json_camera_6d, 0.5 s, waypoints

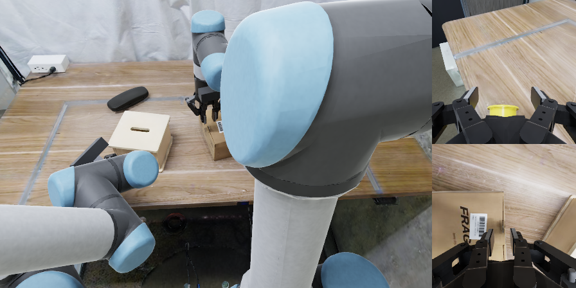R -20 -82 849, -1 65 76, -94 26 -23, 24. L -353 92 777, -71 14 69, 43 -68 59, 72. Camera 736, 1 -65 -76
{"right": {"position": [-0.020, -0.082, 0.849], "rotation": [0.343, 0.715, -0.609, -0.939, 0.255, -0.229], "gripper": 0.024}, "left": {"position": [-0.353, 0.092, 0.777], "rotation": [-0.559, -0.715, -0.420, 0.435, -0.684, 0.585], "gripper": 0.072}}

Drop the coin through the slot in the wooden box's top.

{"right": {"position": [-0.021, -0.060, 0.874], "rotation": [0.343, 0.713, -0.611, -0.939, 0.255, -0.230], "gripper": 0.024}, "left": {"position": [-0.352, 0.092, 0.777], "rotation": [-0.559, -0.715, -0.420, 0.434, -0.684, 0.585], "gripper": 0.072}}
